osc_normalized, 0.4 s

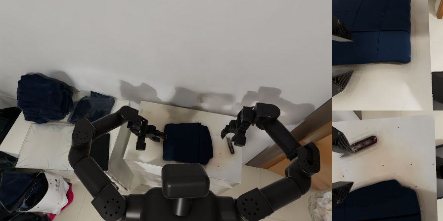R 404 -297 127, -4 12 -99, 24 97 10, 50. L 414 86 52, -2 -57 -82, 5 82 -57, 50. Camera -47 45 1243, 49 2 -87, 3 -100 0

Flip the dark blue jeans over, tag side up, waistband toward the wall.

[0.115, 0.355, 0.083, 0.185, 0.152, -0.672, 0.00, -0.061, 0.146, 0.261, 0.124, -0.022, 0.014, 0.00]
